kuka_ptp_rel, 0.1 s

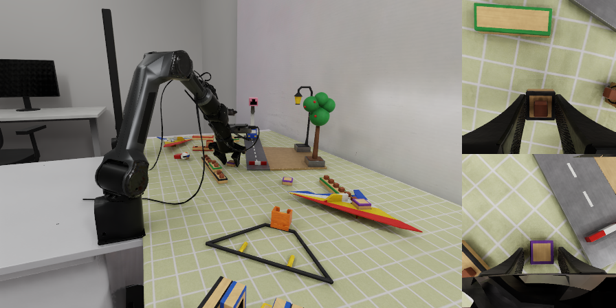R joints 42 116 -75 -2 23 0, 367 22 15, 35 32 -88, 68 -74 1, 47. L joints 11 113 -80 -4 46 2, 432 361 50, 26 4 -97, 15 -99 0, 30. Camera 32 -842 319, 35 89 -28, 93 -36 1

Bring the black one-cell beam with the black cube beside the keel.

L: PTP_REL {A1 -1.76, A2 -0.81, A3 0.09, A4 -0.16, A5 0.84, A6 -0.08}
L: GRIP(0.0)
